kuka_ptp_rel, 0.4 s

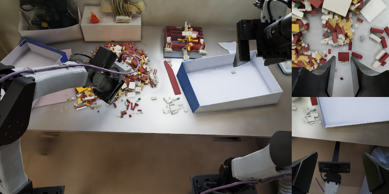R joints -11 86 110 -87 -6 -10, 275 -353 314, 46 1 -89, 1 -100 -1, 87. L joints -34 115 76 -26 4 9, 352 64 26, 30 -30 -90, -70 -72 0, 28. Camera -79 -9 730, 52 -9 -85, -8 -100 5

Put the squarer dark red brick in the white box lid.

L: PTP_REL {A1 -0.05, A2 0.09, A3 0.05, A4 0.08, A5 -0.02, A6 -0.05}
L: GRIP(28.9)
